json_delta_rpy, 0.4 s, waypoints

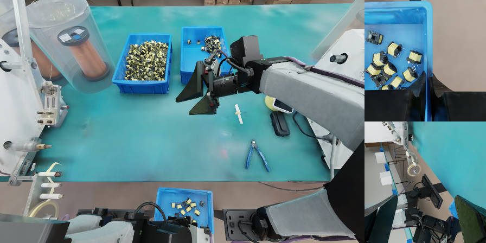R 315 -13 186, 9 91 -41, 10 -42 -90, 86. L -21 -9 -63, -6 -64 -76, -100 7 2, 4. Camera 51 -3 550, 49 1 -87, 0 -100 -1

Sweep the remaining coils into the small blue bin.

{"right": {"position": {"x": -15.6, "y": -51.8, "z": 13.3}, "rotation": {"roll": -14.8, "pitch": -2.3, "yaw": -3.1}, "grip": 1.00}, "left": {"position": {"x": 4.6, "y": 2.5, "z": 57.5}, "rotation": {"roll": -0.3, "pitch": -1.4, "yaw": 3.6}, "grip": 0.00}}
